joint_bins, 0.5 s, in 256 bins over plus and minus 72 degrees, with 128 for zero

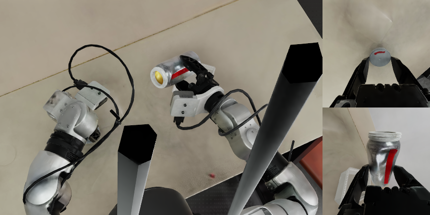R joints -13 -45 9 -15 -20 12 19, 374 -178 120, 92 29 -25, 35 -36 87, 53. L joints -86 20 -64 39 -9 75 -70, 340 55 48, 0 -14 -99, -85 -53 7, 50. Camera -20 19 1078, 32 -12 -94, -36 -93 0

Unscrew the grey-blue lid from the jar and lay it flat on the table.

128 118 119 170 131 86 116 36 130 115 125 150 131 117 132 203
